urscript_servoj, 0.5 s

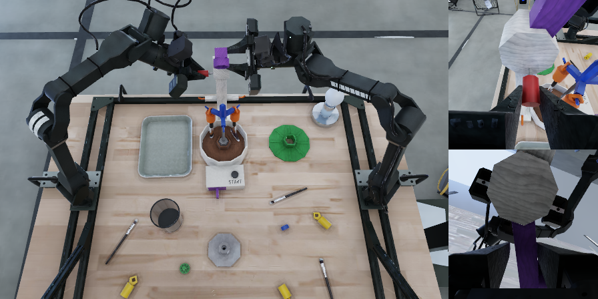R joints -42 106 88 17 -44 -20, 270 9 364, -4 100 0, -94 -4 -34, 32. L joints 48 103 100 -43 36 31, 286 76 282, 4 -82 -57, -100 -4 0, 18. Camera -294 4 1020, 42 1 -91, 0 -100 -1
servoj([-0.7312, 1.8492, 1.5274, 0.2992, -0.7727, -0.3561]) # right
rq_move(151) # right
servoj([0.8443, 1.7989, 1.7494, -0.7538, 0.6357, 0.5489]) # left
rq_move(198) # left

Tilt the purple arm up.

servoj([-0.7520, 1.8784, 1.5834, 0.2735, -0.7929, -0.2001]) # right
rq_move(154) # right
rq_move(255) # left
